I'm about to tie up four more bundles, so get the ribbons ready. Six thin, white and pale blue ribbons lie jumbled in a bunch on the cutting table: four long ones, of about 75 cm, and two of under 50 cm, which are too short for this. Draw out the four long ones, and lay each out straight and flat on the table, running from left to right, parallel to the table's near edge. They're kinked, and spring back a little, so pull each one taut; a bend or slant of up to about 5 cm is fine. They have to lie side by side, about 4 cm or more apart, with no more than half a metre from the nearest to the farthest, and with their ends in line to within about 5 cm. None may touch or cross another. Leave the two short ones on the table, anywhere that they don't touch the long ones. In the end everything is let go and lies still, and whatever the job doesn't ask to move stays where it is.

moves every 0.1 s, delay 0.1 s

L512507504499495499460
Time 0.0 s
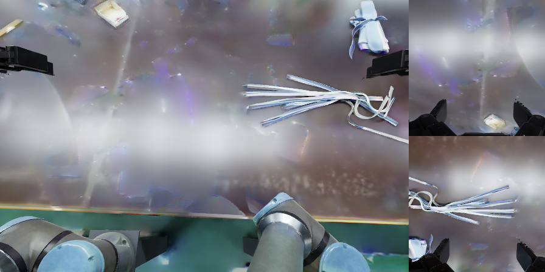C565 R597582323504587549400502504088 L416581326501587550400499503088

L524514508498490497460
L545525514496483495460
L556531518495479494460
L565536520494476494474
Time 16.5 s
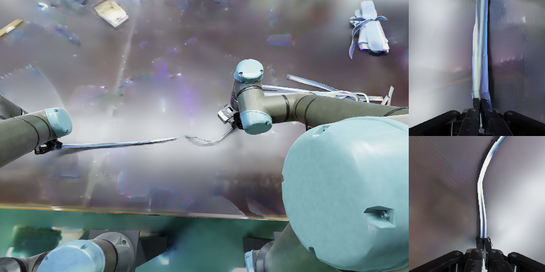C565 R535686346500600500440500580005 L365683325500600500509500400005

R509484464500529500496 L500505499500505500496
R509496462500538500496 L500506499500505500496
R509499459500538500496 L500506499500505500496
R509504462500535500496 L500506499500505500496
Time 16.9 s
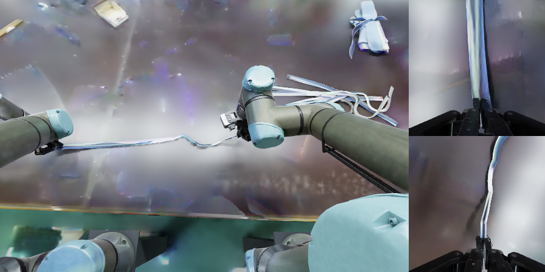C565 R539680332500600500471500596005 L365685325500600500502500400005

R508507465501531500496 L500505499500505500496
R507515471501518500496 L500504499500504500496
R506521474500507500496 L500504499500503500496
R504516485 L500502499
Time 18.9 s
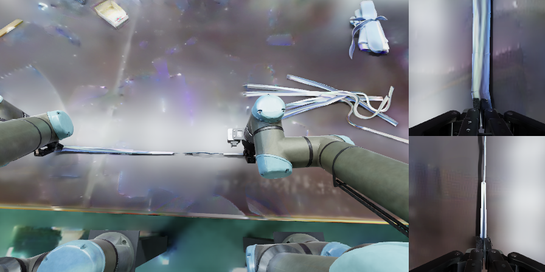C565 R544686317500600500504500600005 L364687325500600500496500400005

R498503501 L502502500
R497505501 L503504500
R497504501 L503504500
R498501500 L501502500
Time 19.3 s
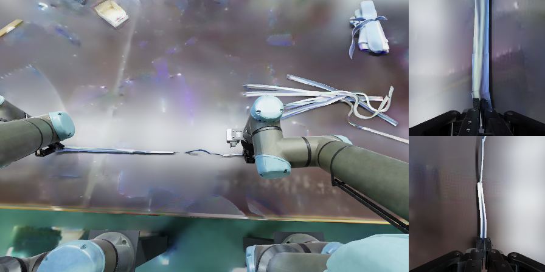C565 R543687317500600500504500600005 L364688325500600500496500400005

hold
hold
hold
R500500500500500500528 L500501500500500500528
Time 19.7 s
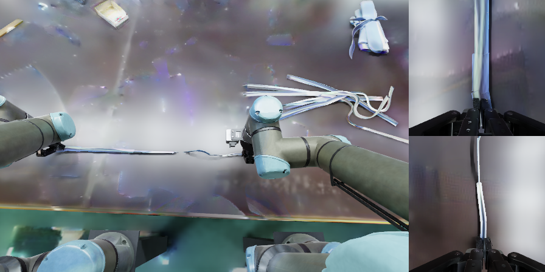C565 R543688317500600500504500600005 L365688325500600500496500400005

R500500500500500500528 L500501500500500500528
R500500501500500500528 L500500500500500500528
R500500501500500500516 L500500500500500500517
R501488501 L505481502500500500505
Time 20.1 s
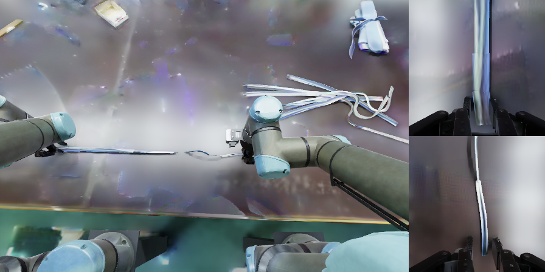C565 R542688317500600500504500600030 L365688325500600500496500400030

R502477500 L509461505
R509462503 L526444512
R516456505 L539444517
R524460509 L558459522
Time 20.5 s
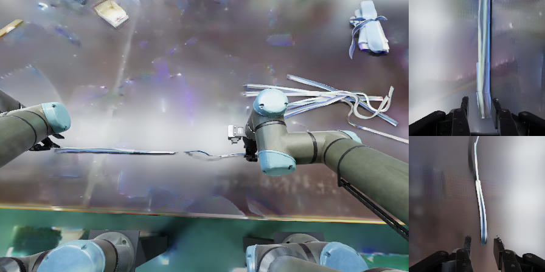C565 R544679317500600499504501600032 L370674327500600500496500400032

R527469509 L566474524
R531480510500499501500 L574491525500499500500
R533484511 L574496524
R535490512 L575500525
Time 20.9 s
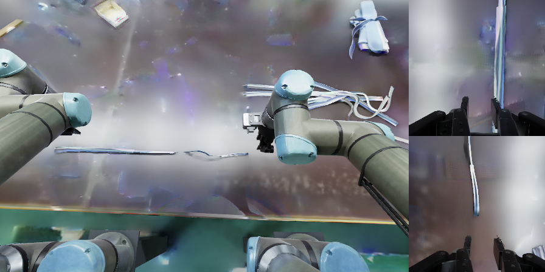C565 R554668321500600499503501600032 L395666336500600500496500400032

R536493511 L575500524
R536496511500499500500 L575500525
R536496511 L575499525500499500500
R536497512 L574500525
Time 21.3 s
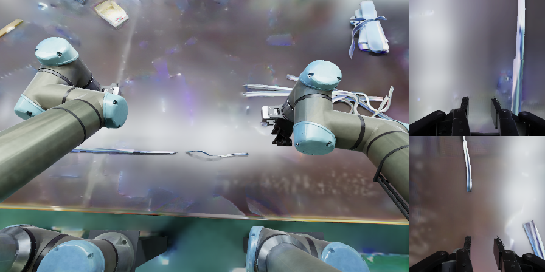C565 R567665325499600499502501600032 L422665345500600500497500400032

R537497512500499500500 L575500524
R537497512 L575501524
R537496511 L575500524500499500500
R537496511 L574500524
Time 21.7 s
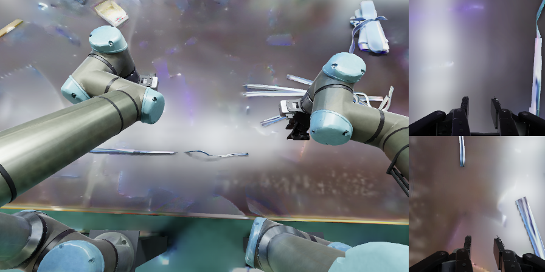C565 R581664329499600499501501600032 L450665354500600500497500400032

R537497511500499500500 L574500524
R537497511 L575501524
R536497511 L575501524
R536497511 L575501524499499500500
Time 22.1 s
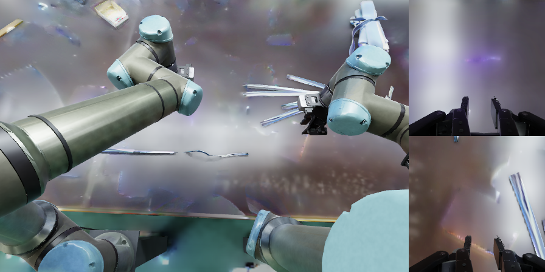C565 R594663333499600500500500600032 L477665363500600500498500400032

R536497511500499500500 L575501524
R537497511 L575501524
R537497511 L575501524
R537497511 L575502524500499500500
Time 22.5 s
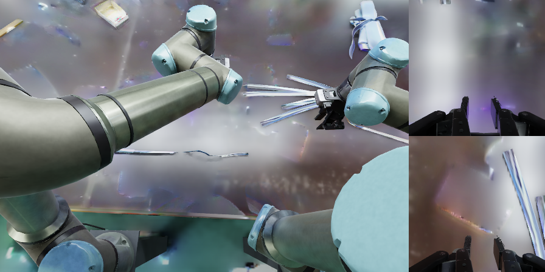C565 R607662337499600500500500600032 L505665372500600500499500400032

R537497511500499500500 L575504524
R537497511 L574507523
R537497511 L574509524
R530497509 L563510520
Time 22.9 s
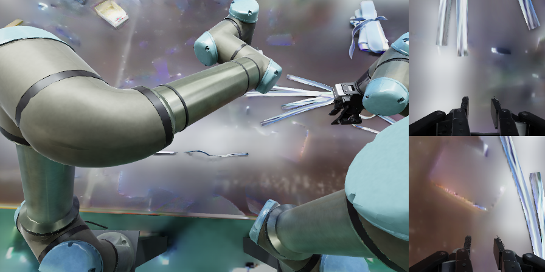C565 R621661341499600500499500600032 L533666381501600500500500400032

R524498508 L553509517
R513499504 L528506509
R506500502 L512503504
hold
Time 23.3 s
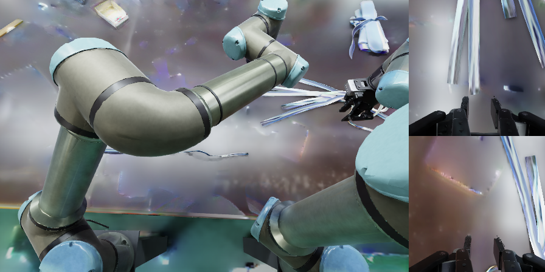C565 R629660344499600500499500600032 L549669387501600500500500400032

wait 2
L504514501
L508527503500499500500
L512539504500498500500
L513541504
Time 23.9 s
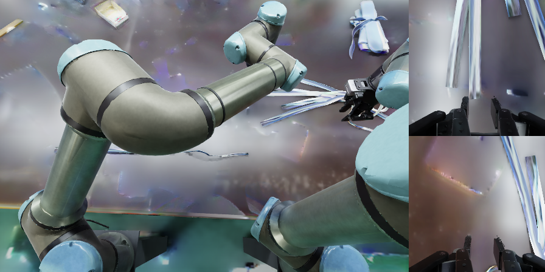C565 R629660344499600500499500600032 L551675387500600500501500400032

L509535503
L505528502
L502517500
L501513500
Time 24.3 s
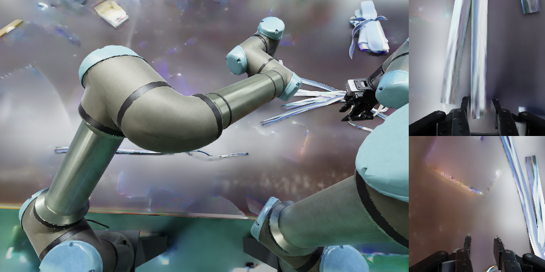C565 R629660344499600500499500600032 L554687389501600500502500400032

L500506499
L500504500
L500501499
hold
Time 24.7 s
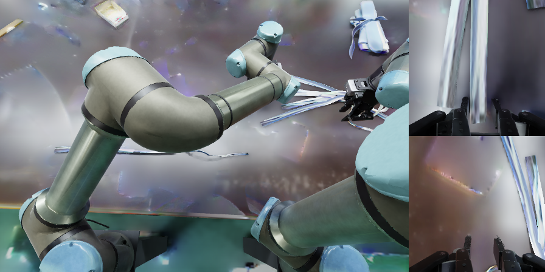C565 R629660344499600500499500600032 L553689388500600500502500400032

hold
L501499500500499500468
L501499500500499500468
L501500500500499500468
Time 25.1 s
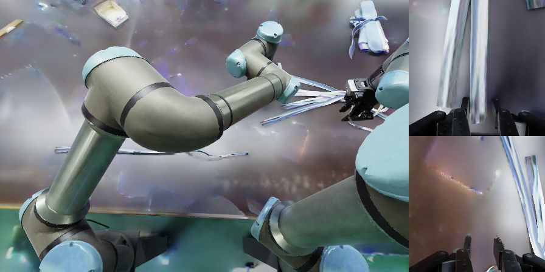C565 R629660344499600500499500600032 L554689388500600500502500400025

L500500500500500500483
R496500501500499500500 L490484495
R491500502 L480467490
R483501504 L462456477500498500500
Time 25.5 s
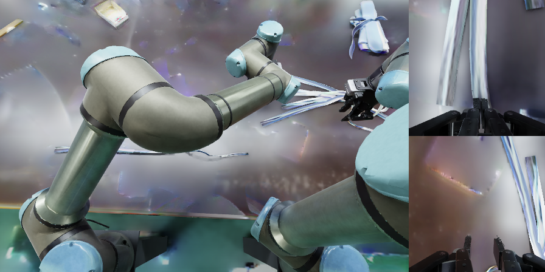C565 R628660344499600500498500600032 L552686387500600500502500400004

R478501505 L451458468500495500496
R472501507 L441466460500493500496
R470501508500499500500 L440471458501492500496
R467502509 L437478458501492500496
